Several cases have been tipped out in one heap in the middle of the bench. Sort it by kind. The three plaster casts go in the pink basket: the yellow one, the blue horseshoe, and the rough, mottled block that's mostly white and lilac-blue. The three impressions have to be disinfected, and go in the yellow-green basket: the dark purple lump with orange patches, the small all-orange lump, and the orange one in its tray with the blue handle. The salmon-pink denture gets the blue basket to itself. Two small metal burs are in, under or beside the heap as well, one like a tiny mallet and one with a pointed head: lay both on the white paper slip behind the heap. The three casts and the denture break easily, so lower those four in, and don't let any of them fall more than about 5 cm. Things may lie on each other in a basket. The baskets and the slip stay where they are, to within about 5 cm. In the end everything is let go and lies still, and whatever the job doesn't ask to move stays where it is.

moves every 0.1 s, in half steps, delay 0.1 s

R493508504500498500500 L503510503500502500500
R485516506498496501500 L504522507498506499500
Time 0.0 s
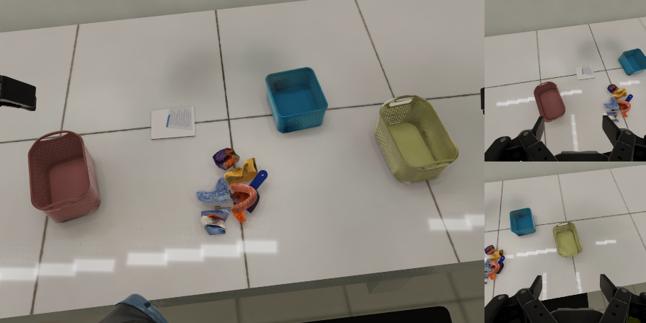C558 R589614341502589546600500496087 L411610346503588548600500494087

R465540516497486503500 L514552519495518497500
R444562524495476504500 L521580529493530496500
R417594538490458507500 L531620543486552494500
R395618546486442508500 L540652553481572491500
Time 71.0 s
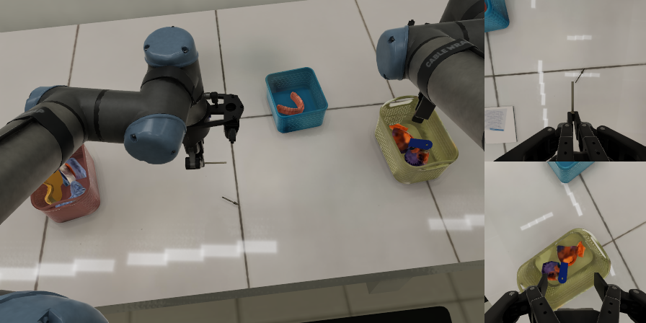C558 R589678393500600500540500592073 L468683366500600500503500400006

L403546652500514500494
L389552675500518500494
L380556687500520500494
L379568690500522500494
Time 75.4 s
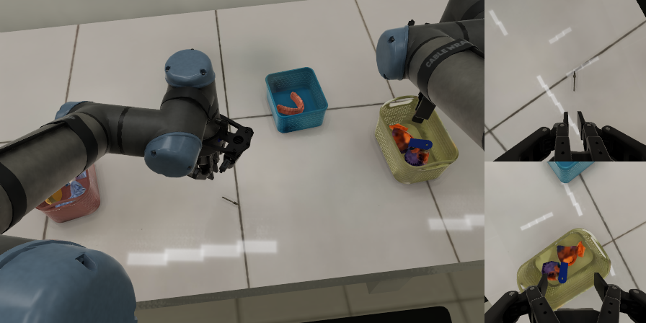C558 R589678393500600500540500592073 L476695363500600499452500412017

L512498482
L506498492
L503498495
hold
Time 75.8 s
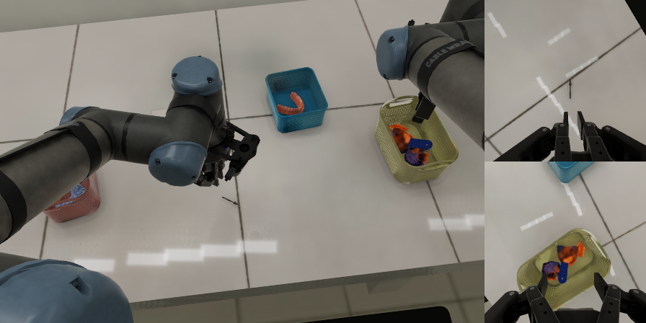C558 R589678393500600500540500592073 L478695360500600499451499413017

hold
hold
hold
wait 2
L506508498500500500531
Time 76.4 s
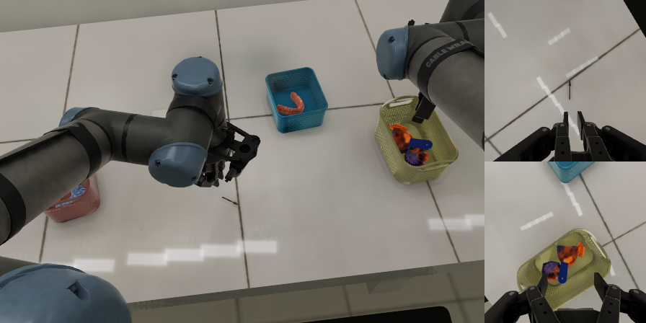C558 R589678393500600500540500592073 L478694360500600499451500413017

L511516495500500500531
L525540487500500500531
L536562480500500500531
L534580480500500500521
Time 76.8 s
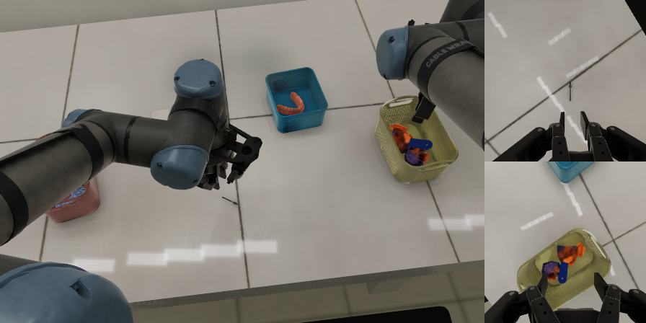C558 R589678393500600500540500592073 L480697359500600500451500413042

L527592484500500500506
L518584489
L510574493
L505558496
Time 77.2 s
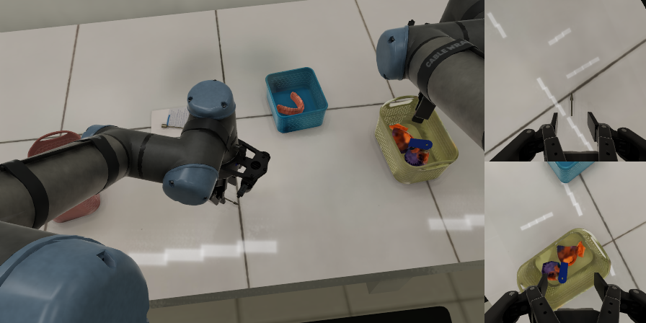C558 R589678393500600500540500592073 L483707357500600500451500413048

L503548497
L501534498
L499522498
L499514498
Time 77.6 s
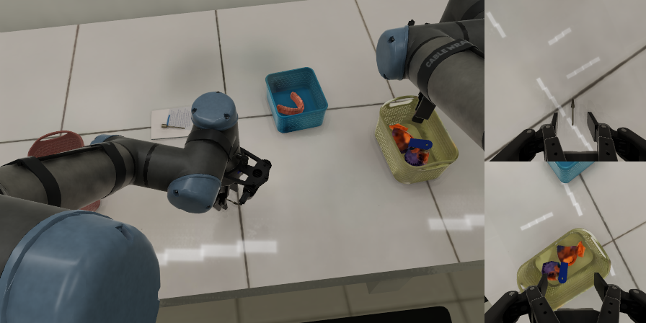C558 R589678393500600500540500592073 L483712357500600500451500413048

L499508498
L500506500
hold
hold
